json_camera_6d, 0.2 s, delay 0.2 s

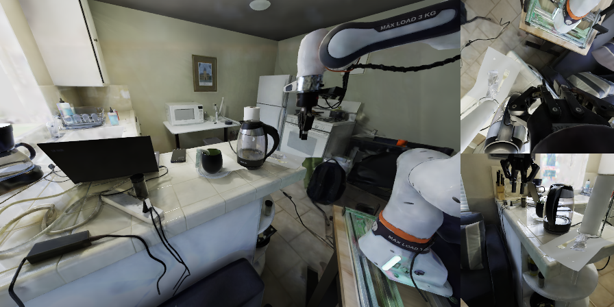R 295 -70 607, 5 95 32, -19 32 -93, 28. Camera 407, 2 -91 -42
{"arm": {"position": [0.295, -0.070, 0.607], "rotation": [0.981, 0.012, -0.196, -0.189, 0.319, -0.929], "gripper": 0.028}}

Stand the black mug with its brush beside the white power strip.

{"arm": {"position": [0.133, -0.090, 0.611], "rotation": [0.998, 0.005, 0.069, 0.065, 0.271, -0.960], "gripper": 0.028}}
